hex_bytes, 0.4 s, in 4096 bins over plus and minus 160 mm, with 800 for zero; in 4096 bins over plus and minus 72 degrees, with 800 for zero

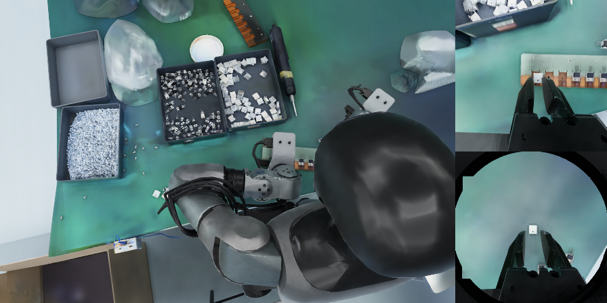R 342 723 277, 36 86 36, 71 0 -70, 24. L 122 726 175, 4 87 50, 100 1 -8, 13. Camera 756, 0 96 27, 100 0 0

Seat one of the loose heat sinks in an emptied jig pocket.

8098028008067FB800B497FE7F38107FE802800FFF
